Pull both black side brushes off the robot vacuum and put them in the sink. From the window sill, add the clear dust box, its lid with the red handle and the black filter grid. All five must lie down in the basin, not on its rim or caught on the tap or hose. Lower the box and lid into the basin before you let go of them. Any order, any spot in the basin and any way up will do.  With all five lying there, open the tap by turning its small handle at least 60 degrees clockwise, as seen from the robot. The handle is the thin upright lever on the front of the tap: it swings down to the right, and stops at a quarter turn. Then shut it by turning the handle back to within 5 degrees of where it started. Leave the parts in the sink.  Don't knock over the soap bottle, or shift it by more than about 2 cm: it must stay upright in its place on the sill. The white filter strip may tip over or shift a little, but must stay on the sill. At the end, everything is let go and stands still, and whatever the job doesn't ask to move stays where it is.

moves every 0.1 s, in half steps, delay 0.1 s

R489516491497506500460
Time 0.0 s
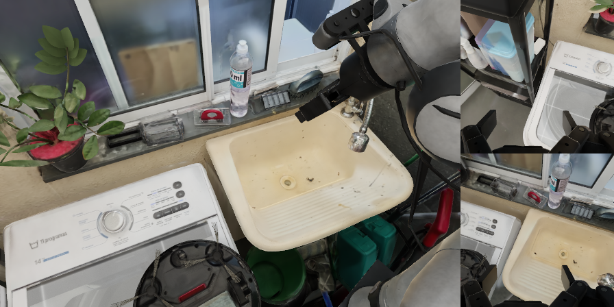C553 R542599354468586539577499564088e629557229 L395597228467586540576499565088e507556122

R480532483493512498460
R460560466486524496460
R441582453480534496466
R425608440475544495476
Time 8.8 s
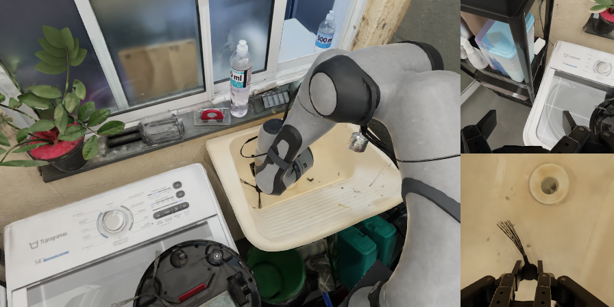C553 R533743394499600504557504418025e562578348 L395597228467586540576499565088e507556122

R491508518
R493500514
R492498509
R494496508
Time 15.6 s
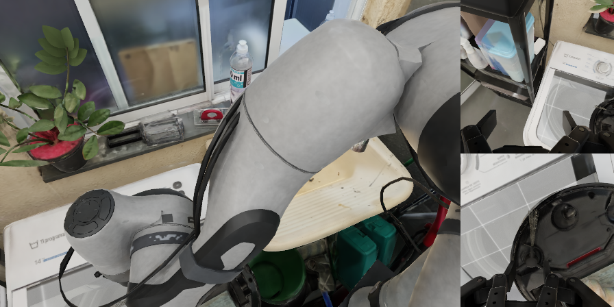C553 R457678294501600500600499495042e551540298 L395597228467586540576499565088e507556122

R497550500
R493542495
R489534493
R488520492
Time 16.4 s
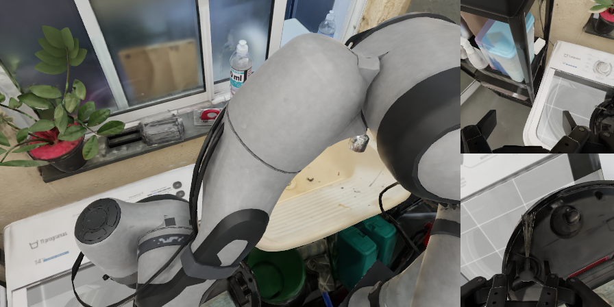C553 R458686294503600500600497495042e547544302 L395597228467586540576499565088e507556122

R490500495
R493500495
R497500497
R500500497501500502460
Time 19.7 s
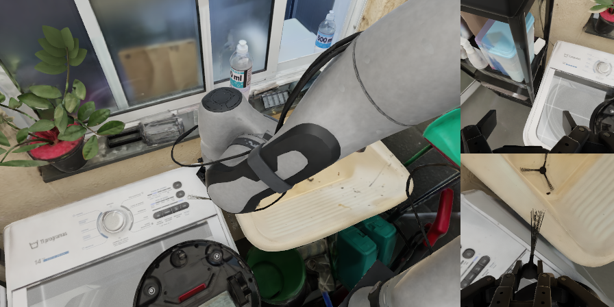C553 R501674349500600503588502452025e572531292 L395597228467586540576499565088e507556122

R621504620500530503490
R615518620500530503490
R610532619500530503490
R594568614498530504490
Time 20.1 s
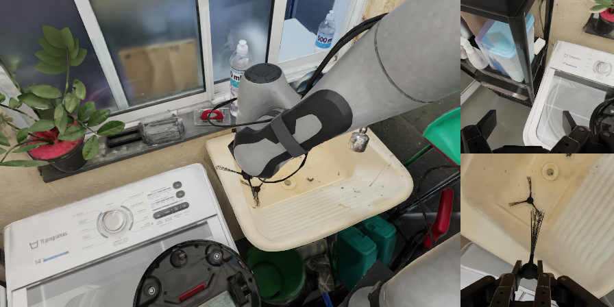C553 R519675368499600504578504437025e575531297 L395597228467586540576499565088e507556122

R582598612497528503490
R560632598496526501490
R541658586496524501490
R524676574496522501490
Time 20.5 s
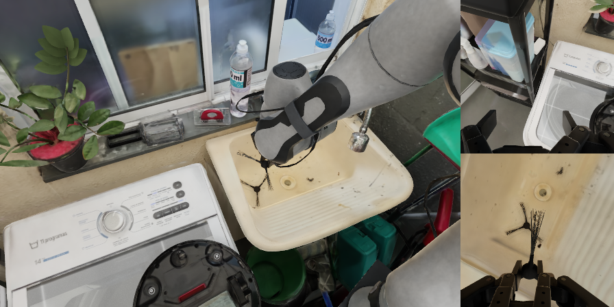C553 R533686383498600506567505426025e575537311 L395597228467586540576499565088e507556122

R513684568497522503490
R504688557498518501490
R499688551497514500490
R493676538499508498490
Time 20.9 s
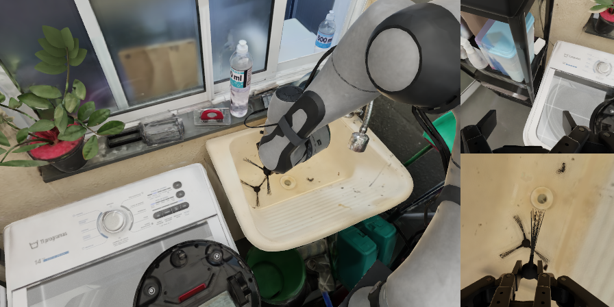C553 R537711392498600505559505419025e569552331 L395597228467586540576499565088e507556122

R489664530
R489636525
R490612519
R491580518
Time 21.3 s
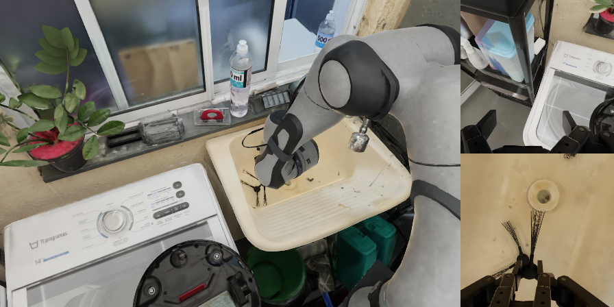C553 R537733394499600505557504418025e563569343 L395597228467586540576499565088e507556122

R493556516
R493532514
R493516511
R496508508
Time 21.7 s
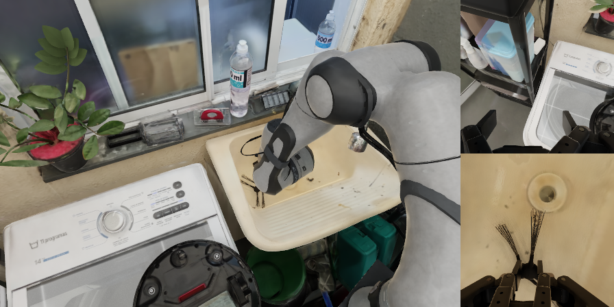C553 R536742395499600505557505418025e561577346 L395597228467586540576499565088e507556122

R497504505
hold
hold
R502502496
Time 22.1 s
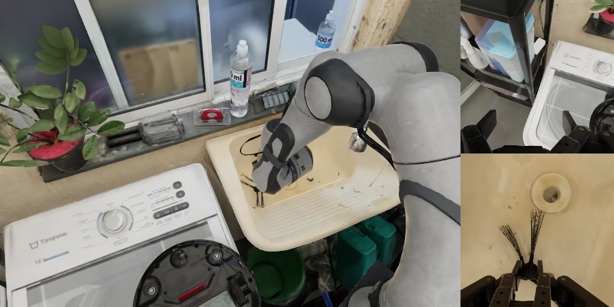C553 R535742397498600505557505418025e561578347 L395597228467586540576499565088e507556122

R502502496
hold
R500500497498500501524
R500498497498500501524
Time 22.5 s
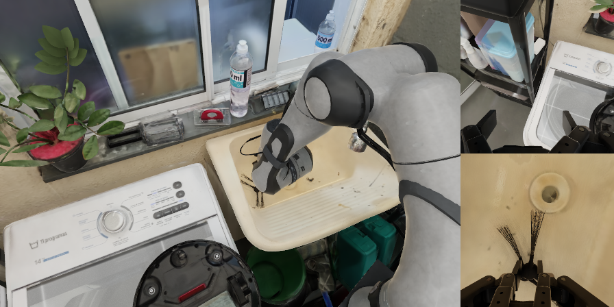C553 R536743397499600505556505417025e560578347 L395597228467586540576499565088e507556122

R499498498498500501524
R499498498498500501516
R499498498498498501508
hold
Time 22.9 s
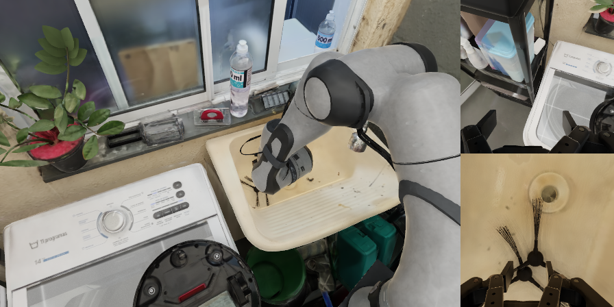C553 R536743396499600505556505417049e560578347 L395597228467586540576499565088e507556122

hold
hold
hold
hold
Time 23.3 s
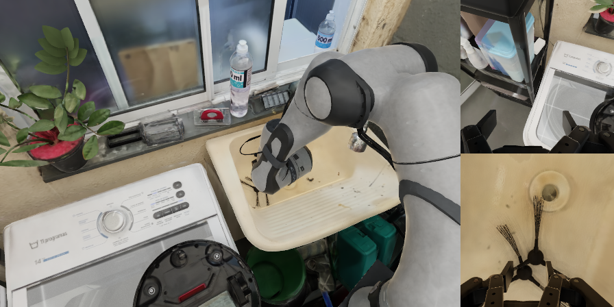C553 R535743396498600505556505418049e561578347 L395597228467586540576499565088e507556122

hold
hold
R500478497
R499456496
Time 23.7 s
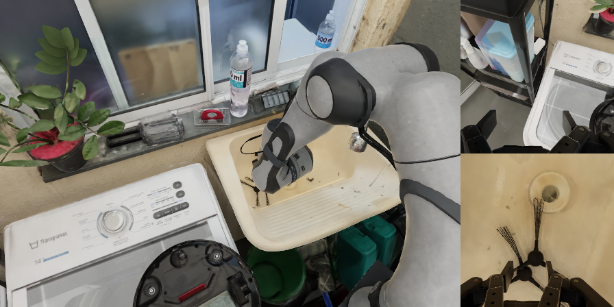C553 R536742396498600504557505418049e561578347 L395597228467586540576499565088e507556122

R501416492
R502380487499502498500
R503342479499504498500
R502316469500508500500
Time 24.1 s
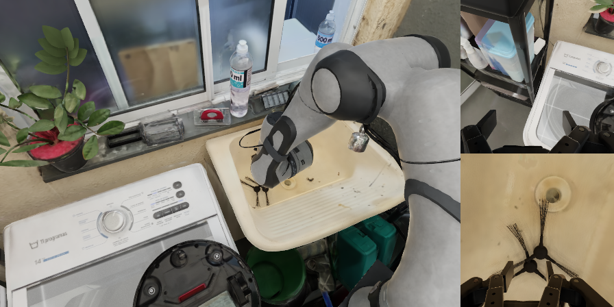C553 R534734398498600505556505418049e563571344 L395597228467586540576499565088e507556122

R499302462502510499500
R497298453503514500500
R492300447503518500500
R485304442503524500500
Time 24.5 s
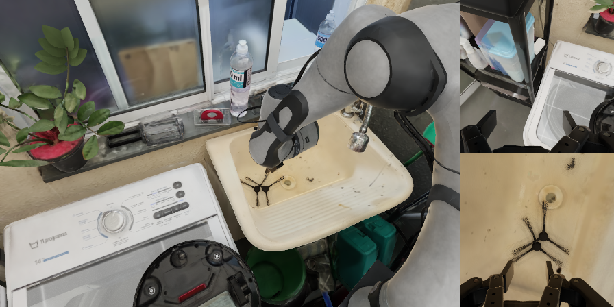C553 R532708397497600505553506416049e567553331 L395597228467586540576499565088e507556122

R466312442504526502500
R452318446504528502500
R426336456504528502533
R405350465504528502533
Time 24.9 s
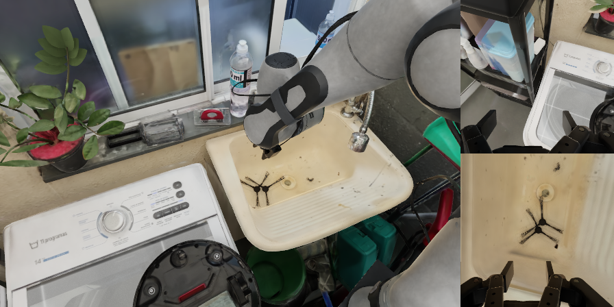C553 R526681392497600507545507411050e571538312 L395597228467586540576499565088e507556122

R380378479504526502530
R359402494504524502521
R345426509504522502512
R337444521504522499500
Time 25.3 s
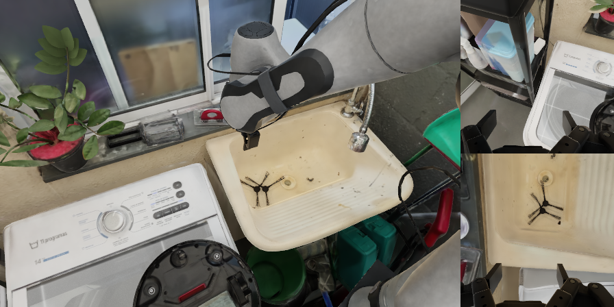C553 R508662388496600508535509407080e572533302 L395597228467586540576499565088e507556122

R332458530504520499500
R328466539505518496500
R329480546505516496500
R331490552505516496500
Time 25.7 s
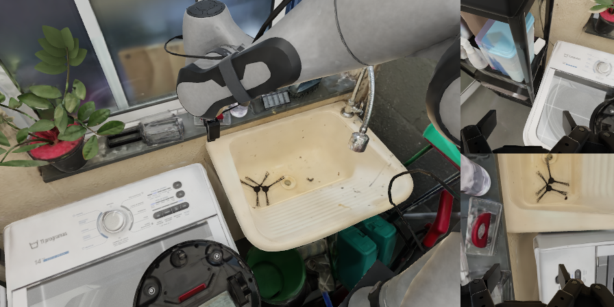C553 R484652388495599509529510405081e565537305 L395597228467586540576499565088e507556122

R344506557505514496500
R355518561505512496500
R377526560506510495500
R393530557506508495500
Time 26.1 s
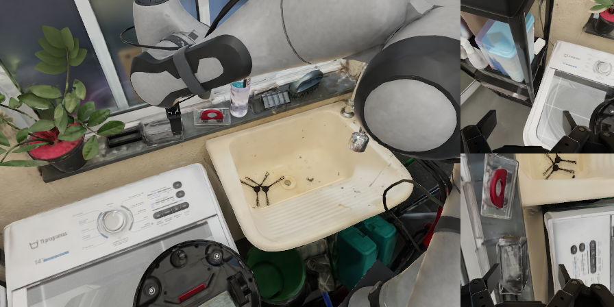C553 R463650392495600508525509404081e554545312 L395597228467586540576499565088e507556122

R428526545506508495500
R456520538507506496500
R478512529509506495500
R489506525509506495500
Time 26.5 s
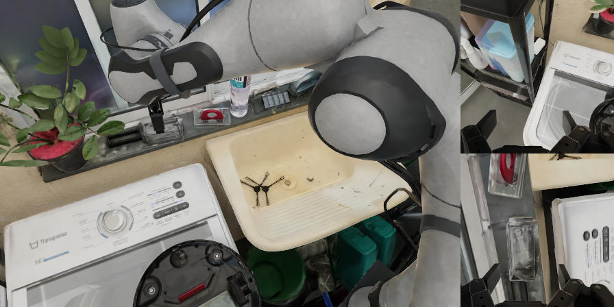C553 R453653395495600508524509403081e547552317 L395597228467586540576499565088e507556122

R493504519509506495500
R494504518509506495500
R495506512507506496500
R496508508
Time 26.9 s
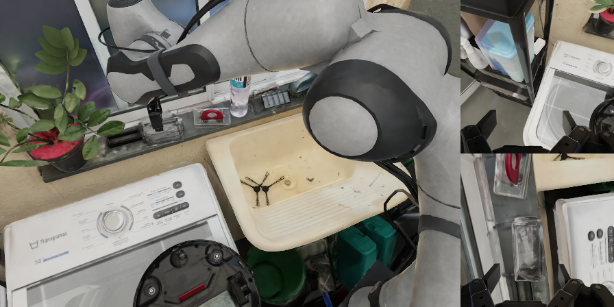C553 R452653397497599510523511403081e546553318 L395597228467586540576499565088e507556122

R498506504
R501502504
hold
hold
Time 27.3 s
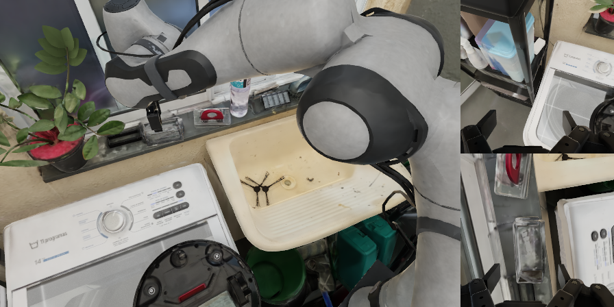C553 R452654398498599512521512403081e544554318 L395597228467586540576499565088e507556122

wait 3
R500514500498496501500
R503528503
R502548506
R503564510498492501500
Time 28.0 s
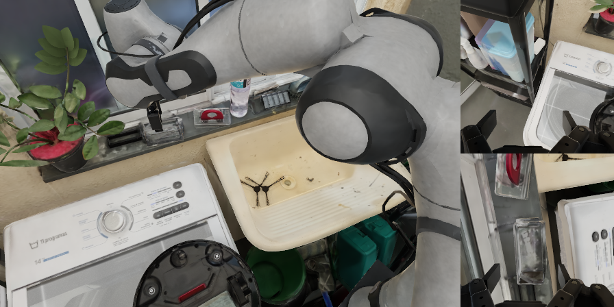C553 R452655398498599512521512403081e544555318 L395597228467586540576499565088e507556122

R502570512498492501500
R502572512500492503500
R503560510
R502550509
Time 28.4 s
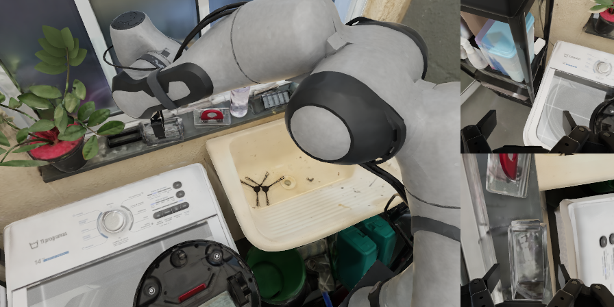C553 R452664400498599511523511403081e542558320 L395597228467586540576499565088e507556122

R502534506
R504524505
R503514503
R503508503
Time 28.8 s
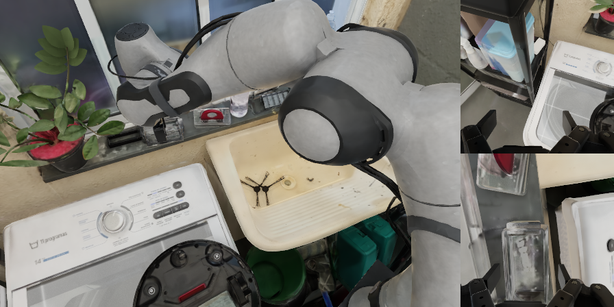C553 R452669400498599511523511403081e541561321 L395597228467586540576499565088e507556122

R504504502501496502460
R504504502501496502460
R504504502500496500460
R504504502500496500460
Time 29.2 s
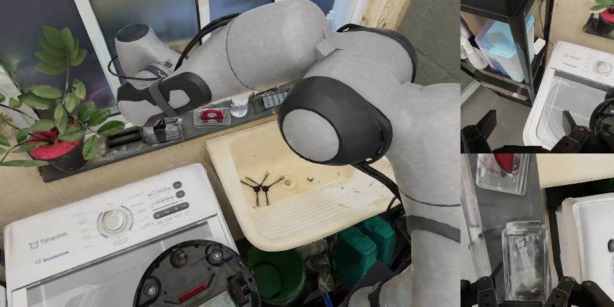C553 R452670400498599511523512403064e541561321 L395597228467586540576499565088e507556122

R504504502500498500460
R504504502498498501460
R503504500498498501460
R503504500498500501460
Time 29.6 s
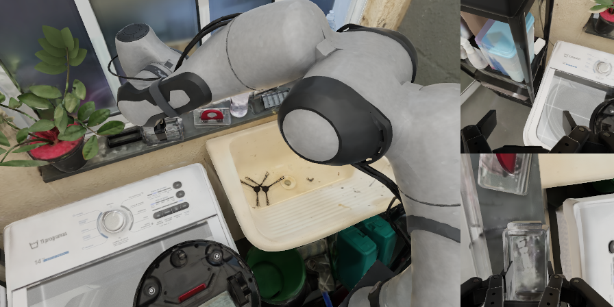C553 R452670401498599512524512404049e541561321 L395597228467586540576499565088e507556122

R503504497
R502504496
R502504496
R502504496
R504484492
R507464489
R518444469
R528424447
R552420413
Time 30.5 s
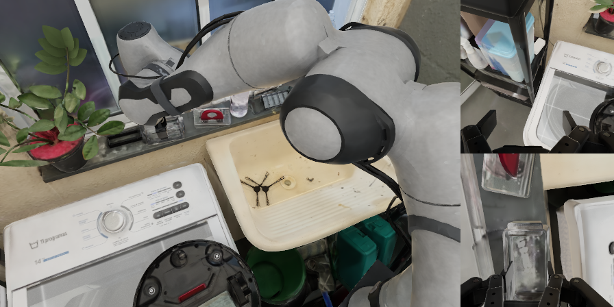C553 R453668401497599512525512404049e542559320 L395597228467586540576499565088e507556122

R574424387
R604444391499500498490
R626462404
R654484437500500500490
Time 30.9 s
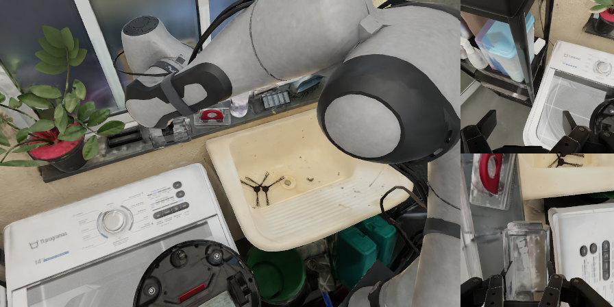C553 R461661390498599511527512404049e550548314 L395597228467586540576499565088e507556122

R676500469500498500490
R689508491500496500490
R693512501498494501490
R687512501498494501490
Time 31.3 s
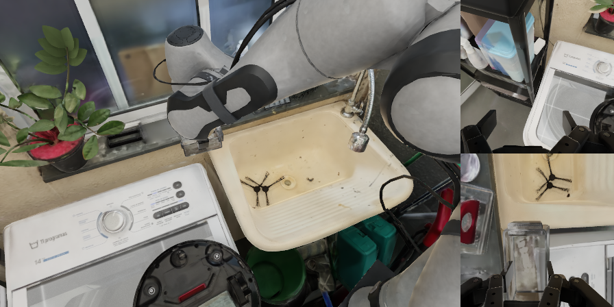C553 R486664387500599512529511405049e561539307 L395597228467586540576499565088e507556122

R680510499498494501490
R672514501500494503490
R666518503500494503490
R655536512500494503490
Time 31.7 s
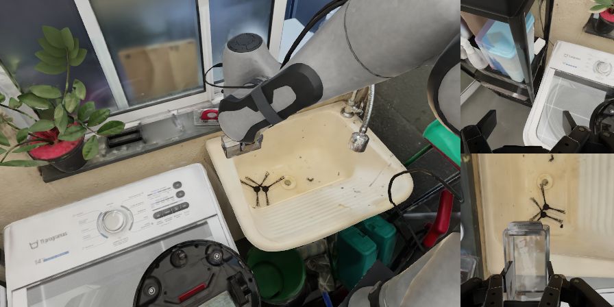C553 R514669390501599511532510406049e570535305 L395597228467586540576499565088e507556122

R646552523500494503490
R626578537500494503490
R609598551500494503490
R585624566500494500490
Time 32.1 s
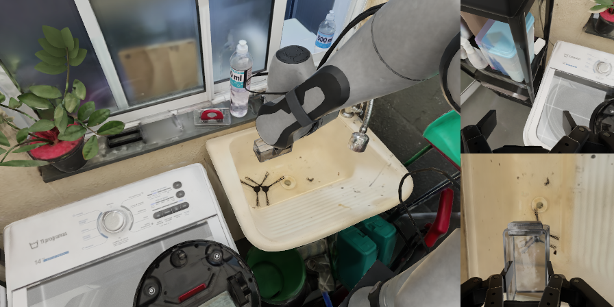C553 R538679393501599511536510407049e574535307 L395597228467586540576499565088e507556122

R569642578
R554654585499496498490
R545660596
R534668595500496500490
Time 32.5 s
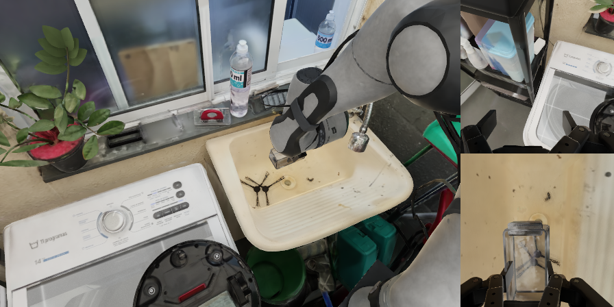C553 R552698399502599511538510408049e571544323 L395597228467586540576499565088e507556122

R522674591
R508670577
R495664565
R486638554
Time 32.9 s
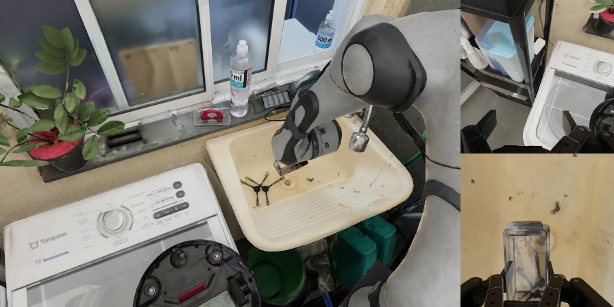C553 R558722408502599511540509409049e569562340 L395597228467586540576499565088e507556122

R482614547
R482580541
R484556540
R486530536
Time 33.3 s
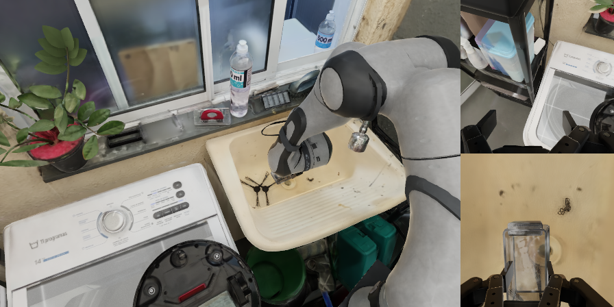C553 R558739410502599510541509409049e567576349 L395597228467586540576499565088e507556122

R488512532
R489502528
R490498522
R490498519
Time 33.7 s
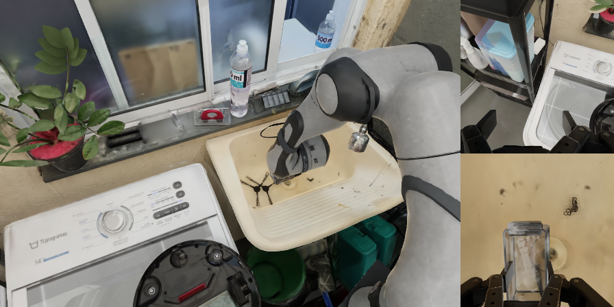C553 R557741412502599511541509409049e567580350 L395597228467586540576499565088e507556122

R490498519
R490500516
R493502511
R498504504
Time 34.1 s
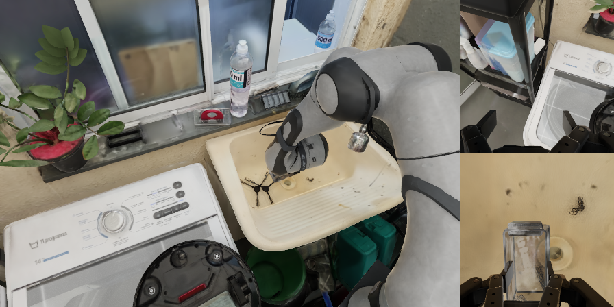C553 R556741414501599512540511409049e567580350 L395597228467586540576499565088e507556122

hold
R502502496
R502500496
R502498496
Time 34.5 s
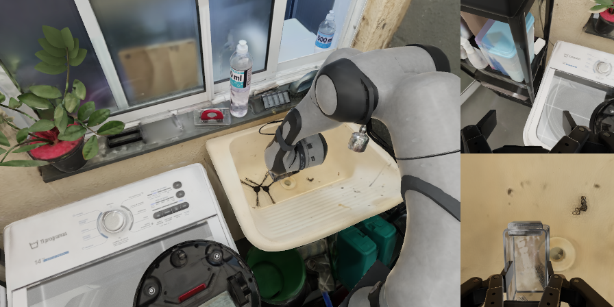C553 R556741415501599512540510409049e567581350 L395597228467586540576499565088e507556122

hold
hold
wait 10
R500498497500500500520
R499498498500500500520
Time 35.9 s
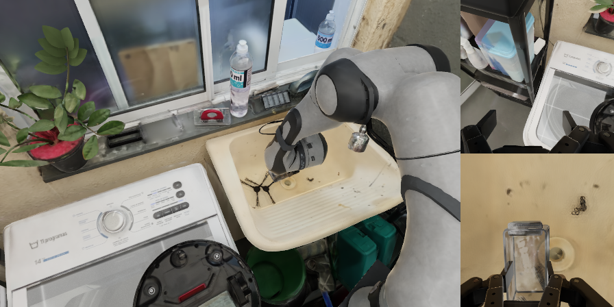C553 R556742414501599511540510409049e567581350 L395597228467586540576499565088e507556122

R499498498500500500520
R500496500500500500514
R498496501500500500505
R498496501
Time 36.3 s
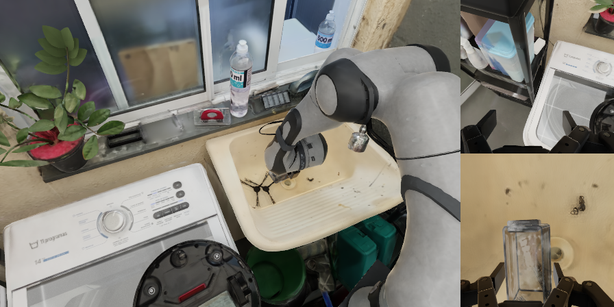C553 R556742414501599511540510409069e567581350 L395597228467586540576499565088e507556122

hold
hold
hold
hold
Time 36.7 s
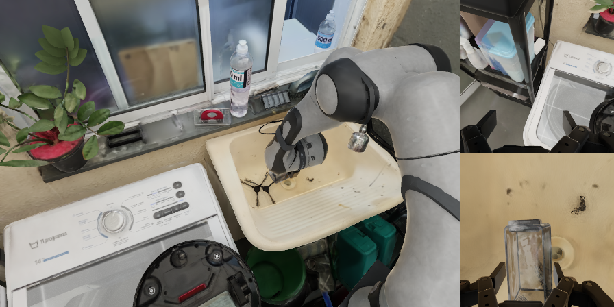C553 R556741414501599511540510409069e567580350 L395597228467586540576499565088e507556122

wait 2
R500482497
R499462496
R498426491
R497394484
R491362474502504496475
R485338463502506493475
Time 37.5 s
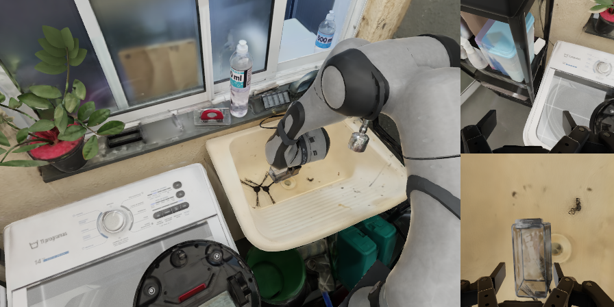C553 R556733414501599511540510409068e567573346 L395597228467586540576499565088e507556122

R476326450505510488478
R465322440507516486487
R456328430509520482500
R448334423510524481500
